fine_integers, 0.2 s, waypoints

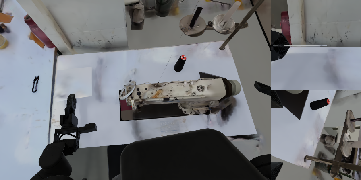R 369 -545 185, 70 40 -59, 50 -87 1, 108. L 369 347 82, 97 2 -25, -25 -1 -97, 2. Camera 140 47 814, 31 -3 -95, -9 -100 0
36898,-54528,18483,-25255,-6790,-12860,10800,36866,34695,8180,-14084,13760,-10621,198

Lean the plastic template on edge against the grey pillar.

36898,-54528,18483,-25255,-6789,-12860,10800,40689,33357,11180,-14865,14640,-10034,0
